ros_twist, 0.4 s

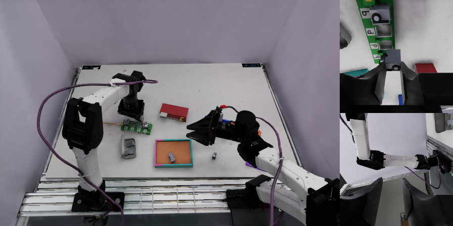R 187 -57 243, 33 94 -9, -27 0 -96, 36. L 359 159 77, 9 14 -99, 97 -22 6, 26. Camera -172 7 881, 56 1 -83, -2 -100 -2

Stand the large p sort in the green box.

right_twist: {linear: {x: 0.000, y: 0.000, z: 0.000}, angular: {x: 0.00, y: 0.00, z: 0.00}}
right_gripper: {position: 0.036}
left_twist: {linear: {x: 0.001, y: -0.001, z: 0.000}, angular: {x: 0.00, y: 0.00, z: 0.00}}
left_gripper: {position: 0.000}
